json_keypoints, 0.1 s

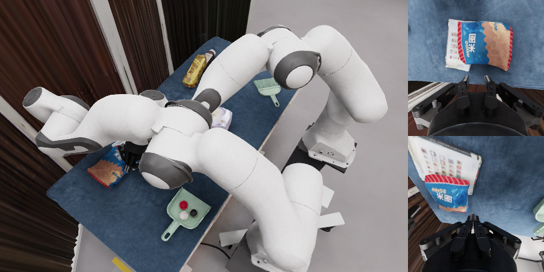R 547 349 94, 13 49 -86, -98 -3 -17, 1. L 739 345 86, -6 -20 -98, 1 98 -20, 40. Camera 75 522 936, 32 -45 -83, -81 -58 0
{"right": {"points": [531.2, 289.7, 196.9, 557.5, 349.0, 95.4, 536.5, 348.3, 91.8]}, "left": {"points": [746.0, 369.8, 203.5, 739.4, 374.9, 80.0, 738.5, 316.1, 92.3]}}

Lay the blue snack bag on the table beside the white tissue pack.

{"right": {"points": [533.6, 296.9, 194.7, 560.5, 356.2, 93.4, 540.4, 355.5, 89.7]}, "left": {"points": [747.5, 375.7, 202.3, 743.0, 380.6, 78.8, 740.3, 321.8, 91.2]}}
